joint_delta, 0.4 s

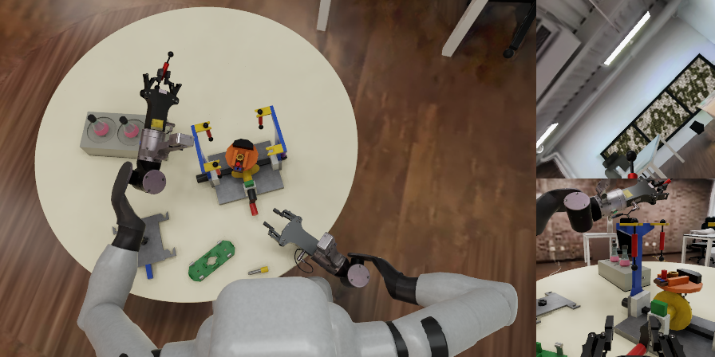R joints 16 56 -81 -108 25 -40 -22, 315 -29 127, 66 75 12, 75 -66 -1, 37. L joints -28 34 28 -87 5 -4 12, 647 196 340, 90 -28 33, 2 -75 -66, 11. Camera 63 -4 1176, 33 -2 -94, -11 -99 -2

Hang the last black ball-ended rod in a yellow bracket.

R500500500500500500500501 L346597601508565366382489
